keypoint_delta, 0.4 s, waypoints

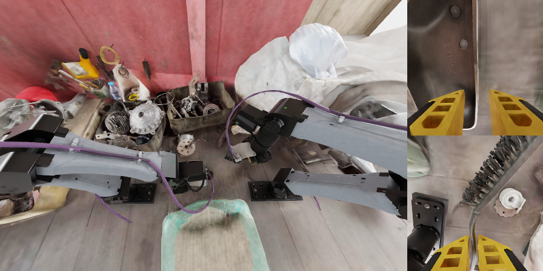R 183 457 189, -2 100 -4, -27 4 96, 5. L -82 565 122, 7 99 10, 6 9 -99, 25. Camera 618, -1 84 54, 100 1 0

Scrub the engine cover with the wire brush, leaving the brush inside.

R505501497518499501522501490 L479461504475501499473498508
